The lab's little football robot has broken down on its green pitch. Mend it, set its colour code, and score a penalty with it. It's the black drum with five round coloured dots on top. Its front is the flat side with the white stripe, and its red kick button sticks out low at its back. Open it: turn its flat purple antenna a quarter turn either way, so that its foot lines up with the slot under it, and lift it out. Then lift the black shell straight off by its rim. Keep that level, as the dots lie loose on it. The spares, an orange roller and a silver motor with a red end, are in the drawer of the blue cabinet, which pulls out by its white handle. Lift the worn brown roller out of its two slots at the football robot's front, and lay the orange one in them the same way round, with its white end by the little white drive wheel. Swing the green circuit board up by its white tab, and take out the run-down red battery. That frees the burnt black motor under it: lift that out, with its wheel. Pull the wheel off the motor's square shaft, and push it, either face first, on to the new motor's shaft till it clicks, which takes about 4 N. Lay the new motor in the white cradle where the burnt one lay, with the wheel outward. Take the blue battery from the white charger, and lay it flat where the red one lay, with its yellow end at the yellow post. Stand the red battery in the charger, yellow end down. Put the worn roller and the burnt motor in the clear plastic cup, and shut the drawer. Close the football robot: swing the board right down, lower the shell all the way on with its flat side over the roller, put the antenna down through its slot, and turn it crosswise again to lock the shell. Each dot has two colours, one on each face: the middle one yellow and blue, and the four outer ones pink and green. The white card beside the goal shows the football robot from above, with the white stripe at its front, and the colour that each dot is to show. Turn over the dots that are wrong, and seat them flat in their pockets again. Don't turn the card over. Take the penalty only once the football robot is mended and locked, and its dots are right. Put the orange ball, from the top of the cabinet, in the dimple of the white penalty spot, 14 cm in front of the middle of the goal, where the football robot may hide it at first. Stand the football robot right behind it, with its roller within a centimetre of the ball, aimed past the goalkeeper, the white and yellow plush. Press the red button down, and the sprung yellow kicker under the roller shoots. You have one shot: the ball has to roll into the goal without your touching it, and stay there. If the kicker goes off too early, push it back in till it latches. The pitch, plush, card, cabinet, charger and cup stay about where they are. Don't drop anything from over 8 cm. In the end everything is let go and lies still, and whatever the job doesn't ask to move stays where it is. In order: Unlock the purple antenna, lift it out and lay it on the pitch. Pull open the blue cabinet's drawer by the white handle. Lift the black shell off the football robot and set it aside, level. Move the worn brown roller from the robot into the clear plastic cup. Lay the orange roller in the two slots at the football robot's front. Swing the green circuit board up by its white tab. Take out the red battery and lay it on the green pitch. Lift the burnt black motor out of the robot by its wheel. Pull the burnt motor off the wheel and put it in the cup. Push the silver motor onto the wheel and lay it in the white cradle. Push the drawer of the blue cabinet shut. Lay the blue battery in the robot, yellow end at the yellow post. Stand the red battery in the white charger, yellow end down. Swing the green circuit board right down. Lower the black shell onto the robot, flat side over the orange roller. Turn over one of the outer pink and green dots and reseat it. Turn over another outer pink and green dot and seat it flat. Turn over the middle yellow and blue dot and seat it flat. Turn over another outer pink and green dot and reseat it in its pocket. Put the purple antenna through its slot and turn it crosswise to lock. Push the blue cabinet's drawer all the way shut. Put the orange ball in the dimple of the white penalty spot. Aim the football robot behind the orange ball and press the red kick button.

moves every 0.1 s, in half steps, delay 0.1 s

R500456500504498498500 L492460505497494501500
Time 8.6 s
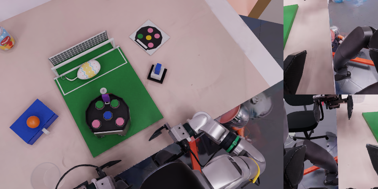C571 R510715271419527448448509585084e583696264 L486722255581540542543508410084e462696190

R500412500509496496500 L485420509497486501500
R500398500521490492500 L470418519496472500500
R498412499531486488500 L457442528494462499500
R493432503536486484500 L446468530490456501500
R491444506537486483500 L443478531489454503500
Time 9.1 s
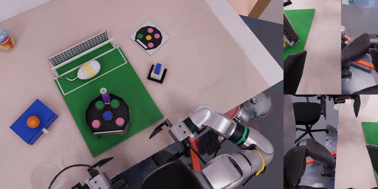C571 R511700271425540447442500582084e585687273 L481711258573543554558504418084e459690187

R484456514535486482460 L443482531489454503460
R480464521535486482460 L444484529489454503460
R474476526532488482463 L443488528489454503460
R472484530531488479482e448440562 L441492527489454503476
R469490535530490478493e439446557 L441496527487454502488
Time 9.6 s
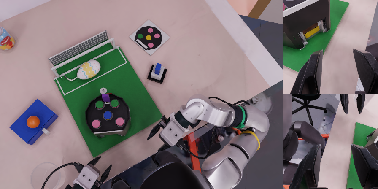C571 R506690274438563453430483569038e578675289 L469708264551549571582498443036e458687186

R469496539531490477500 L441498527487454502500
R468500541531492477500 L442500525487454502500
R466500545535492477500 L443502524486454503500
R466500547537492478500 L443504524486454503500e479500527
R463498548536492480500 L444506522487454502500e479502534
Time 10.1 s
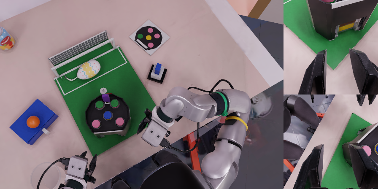C571 R499688280455582465418478553035e563664299 L457708270524556580597496474030e455688191

R463498548538492481500 L445508520486454501500
R463498548539492482500e446446504 L442510521486454501500
R463496548541490483500e450444497 L444512519484454499500
R463498548538488484500 L442514518484454499500
R460498546538488484500 L443514516484454499500
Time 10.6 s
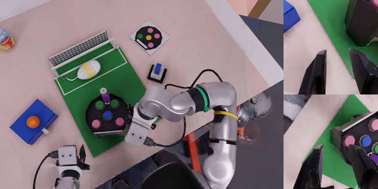C571 R491688287471595486410477537035e549654301 L445708277496562578600496508030e451691201

R459492548540488485500 L443514516484454499500e486500550
R459490548542488486500e448454482 L443518516484454499500e485490543
R458490549542488488500e451454477 L444518519486454501500
R461494549541488487500 L444518522488454500500
R460498546539486486500 L446520523488454500500
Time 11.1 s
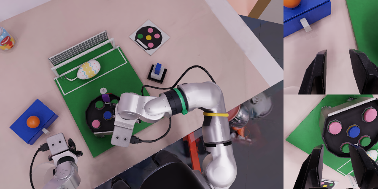C571 R483689295484598511403482519035e537646298 L433712281471570565591499541030e449693213

R458496549542486486500 L442520521488452500500
R458492549542486488500e450472467 L442520521487452502500
R470488538531492496500e468470471 L457512513492468502500
R475490534526496495500 L460510511492472505500
R476498528522496495500 L462504512494474506500
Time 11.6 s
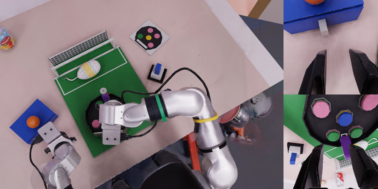C571 R477691302493594534400491503035e527643293 L424717285455576548575503566030e450694225

R472494527524492496500 L462502516495472504500
R478484529522496499500e481482477 L468500511497478505500
R477482526521496501500e481478474 L480496506498488503500
R482486522516498501500 L490490505501496503500
R482492522514498499500 L493486507
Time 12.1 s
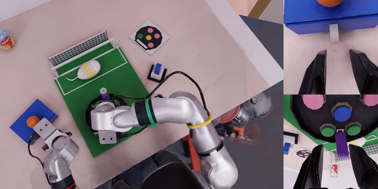C571 R473693305496589546400498496035e521642289 L419720287448577537565507576030e451693230

R480488521516498501500 L495486509
R479486522518496502500 L495484509
R481484523518496502500 L495484509504500505500
R485482521515498502500e488486481 L495488504
R488482516510500504500e492484483 L496492502
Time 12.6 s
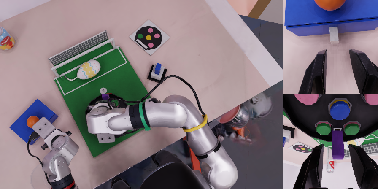C571 R471694307498585552400502492035e518642287 L419719287448577537565507576030e451693230

R493482512506504506500 L498494503
R494484510503504507500 L499496502
R492480509505502508500
R490480508506502506500
R493484507504502505500
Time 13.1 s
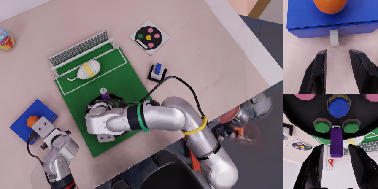C571 R470694308497584554400502492035e517641285 L418718288447576538565507576030e451693230

R496490507
R498494503
R499496502
hold
hold
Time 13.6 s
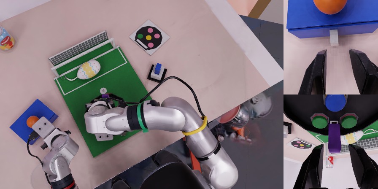C571 R469692309496583555400500493035e517641285 L418718288447576538565507576030e451693230

hold
R500508512502500501500
R500514519
R501520524503502502500
R501514517
R501514514
R502514513
R502518513
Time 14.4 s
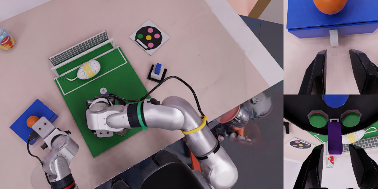C571 R469695312495583556400499493035e517642286 L419718288447576538565507576030e451693230

R500518512
R500518512
R500516507
R500512504
R500508500
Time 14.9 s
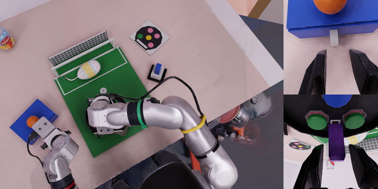C571 R469697315495583556400499494035e517644287 L419718288447576538565507576030e451693230

R500506500
R500506500
R501506498500498500465
R500504500500498500465
R501502498500500500479
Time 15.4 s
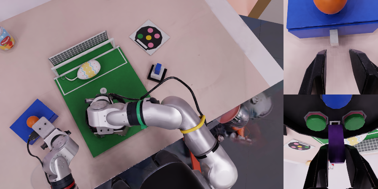C571 R469698315495582556400499493021e516645287 L419718288447576538565507576030e451693230

R501502498500500500480
R501502498500500500480
R501502498500500500480
hold
hold
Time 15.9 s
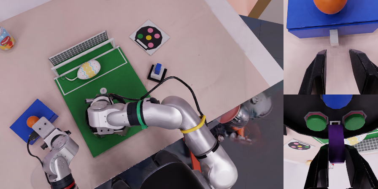C571 R469698315495582557400498493020e517644287 L419718288447576538565507576030e451693230

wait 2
R500500500498484499490
R500500500500466500490
R500500500501454498490
R500500500501452498490
R500500500501452498490
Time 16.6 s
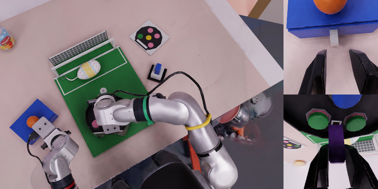C571 R469698315484583554403498475020e521643289 L419718288447576538565507576030e451693230

R500500500501452498490
R501500498503452499490
R499500497501450498490
R499500497501450498490
R500500500501450498490
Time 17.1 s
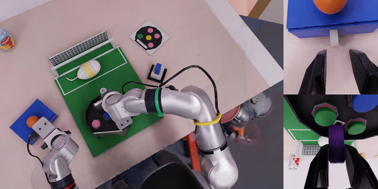C571 R469698315466583545418497443020e527641292 L419718288447576538565507576030e451693230

R500500500501452498490
R500500500501452498490
R500500500501452498490
R502500501501452498490
R501500503503454499490e509510508
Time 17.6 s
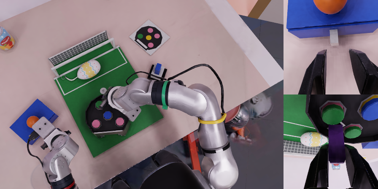C571 R469698314453583530444497417020e531640294 L419718288447576538565507576030e451693230

R501500503503454499490e506512509
R501498503503452499490
R501498503503452499490
R501498503501454498490
R500498504501454498490
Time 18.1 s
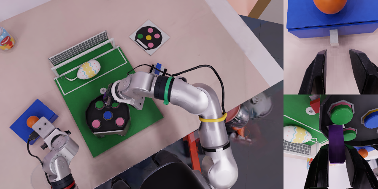C571 R469698314445583511476496403020e532642295 L419718288447576538565507576030e451693230

R500498507503454499490
R500498507504454500490
R500498507504470500490
R500498507504486500490
R500498507
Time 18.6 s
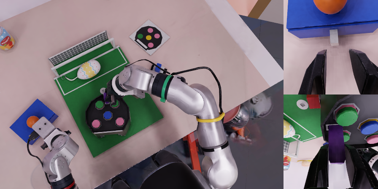C571 R469698313444583493506495400020e530644295 L419718288447576538565507576030e451693230

R500498507
R500498507
R500498507
R499498506
R500498504
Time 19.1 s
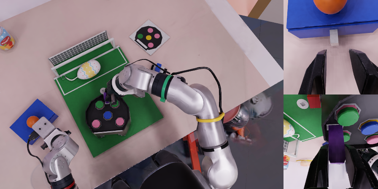C571 R469698314444583492507496400020e530644295 L419718288447576538565507576030e451693230

hold
hold
hold
R501500498
R500500496
R500498496
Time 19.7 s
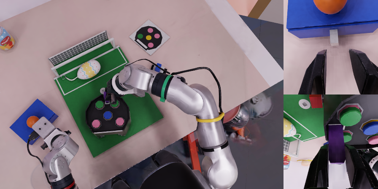C571 R469698314444583494507497400020e530644295 L419718288447576538565507576030e451693230

R499498494
R499498497
R499498497
R499498497
R499498497
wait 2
R499498494
R500498493
R498498492
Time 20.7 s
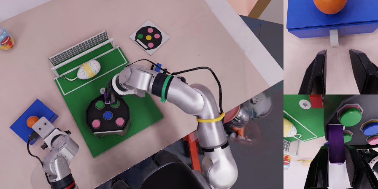C571 R470698314444583494506497400020e530644295 L419718288447576538565507576030e451693230

R498500492
R497500493
R496500495
R498500496
R498498496
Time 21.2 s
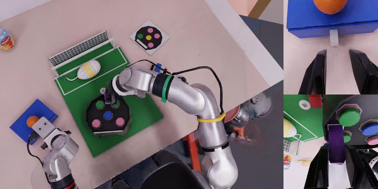C571 R470698314444583495506498400020e531643295 L419718288447576538565507576030e451693230

R498500496
R498500496
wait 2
R499494497
R499490497
R498486499
R499482502
R497484501
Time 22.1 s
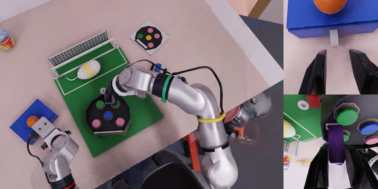C571 R470698313445584494506497400021e530643295 L419718288447576538565507576030e451693230

R494484501
R491484504
R491484504
R491484504
R492484502504498505490
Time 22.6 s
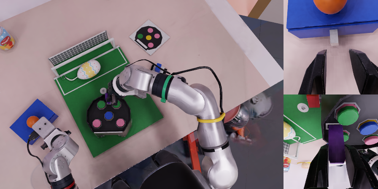C571 R471698313446584493506495400021e530643295 L419718288447576538565507576030e451693230

R492486505
R494488506
R496492507
R499494506
R500496504
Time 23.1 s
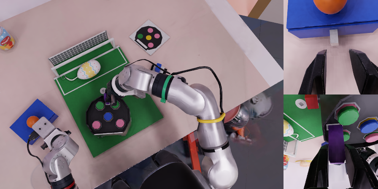C571 R470696312445583492507496400021e530642294 L419718288447576538565507576030e451693230

R500496504
R501498503
hold
hold
hold
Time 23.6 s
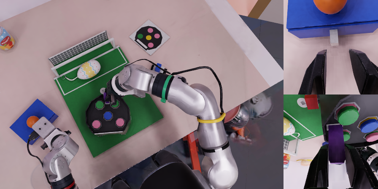C571 R470696313445583494507497400021e530642294 L419718288447576538565507576030e451693230

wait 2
R500506500
R500510500
R500514500
R501518498
R502516497
R501514494
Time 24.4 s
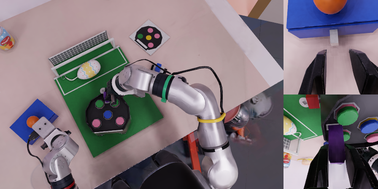C571 R470697314444583495506498400021e531642295 L419718288447576538565507576030e451693230

R501512494
R503510495
R503510495
R501510494
R501510494
R501508494
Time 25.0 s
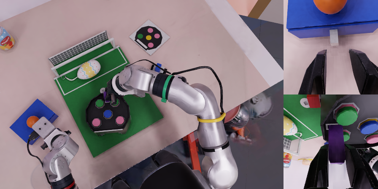C571 R470697314444583496506499400021e531643295 L419718288447576538565507576030e451693230

R501506494
R500504496
R500502496
R500502496
R502502497
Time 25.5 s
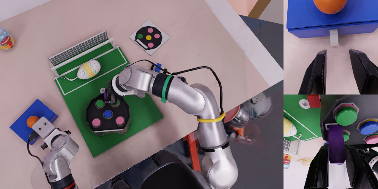C571 R470698314444583495506498400021e530643295 L419718288447576538565507576030e451693230

R501502498
R501504503
R499504509
R499504509
R502504508
R502504508
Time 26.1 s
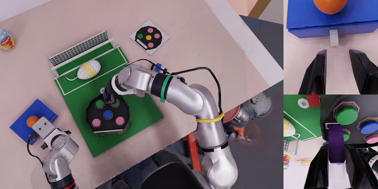C571 R469698314444583493507496400021e530644295 L419718288447576538565507576030e451693230

R502504508
R502504508
R503504507
R503504507
R501504506
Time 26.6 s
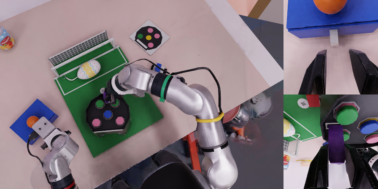C571 R469698314444583493507496400021e530644295 L419718288447576538565507576030e451693230

R502504504
R502502504
R502500504
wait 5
R502498501
R501496503
R501488503
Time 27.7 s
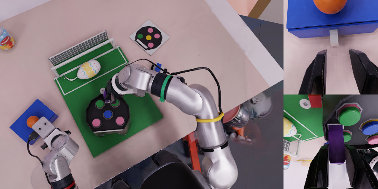C571 R469698315444583494507497400021e530644295 L419718288447576538565507576030e451693230

R499482502
R498486499
R497486498
R494486499
R494486499
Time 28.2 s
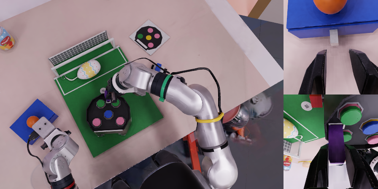C571 R470698315446584494506496400021e529644295 L419718288447576538565507576030e451693230

R494486499
R494486499
R494488499
R493490500
R496492500
R496494500
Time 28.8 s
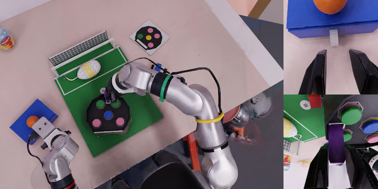C571 R470697315446584493507496400021e529643295 L419718288447576538565507576030e451693230

R497494501
R496496502
R496496502
R499498502
hold
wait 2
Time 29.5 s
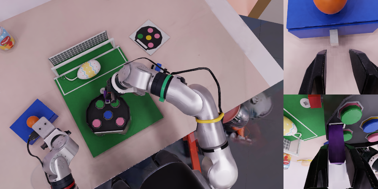C571 R470696315445583493507497400021e529643294 L419718288447576538565507576030e451693230

hold
R500504500
R500508500
R500512500
R503514499
R504514498
